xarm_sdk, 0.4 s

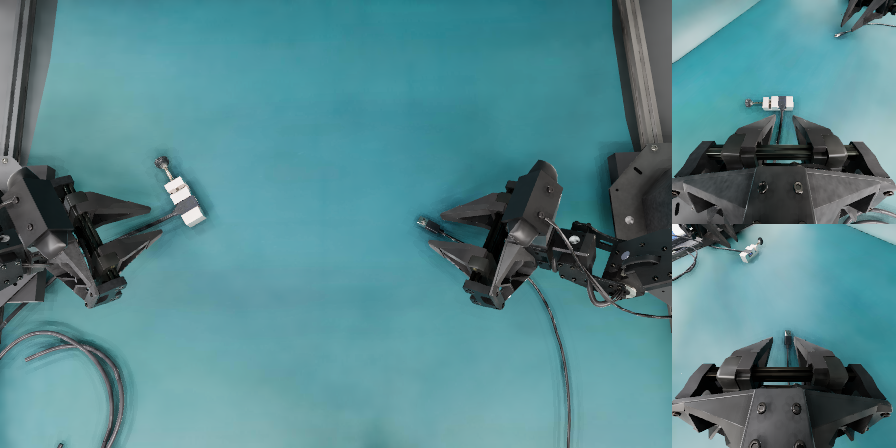R -11 -144 36, 32 76 -56, 87 -48 -15, 36. L 5 238 52, 40 -70 -59, -86 -50 1, 29. Camera -128 -2 674, 20 0 -98, -2 -100 0
right.set_servo_cartesian([-10.7, -144.4, 35.8, -164.9, -54.5, 48.9])
right.set_gripper_position(484)
left.set_servo_cartesian([5.0, 237.9, 52.3, 178.9, -54.2, -58.9])
left.set_gripper_position(388)

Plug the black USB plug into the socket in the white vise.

right.set_servo_cartesian([-2.4, -145.0, 18.3, -166.6, -53.8, 49.8])
right.set_gripper_position(465)
left.set_servo_cartesian([6.8, 239.8, 52.3, 179.5, -54.2, -59.9])
left.set_gripper_position(379)
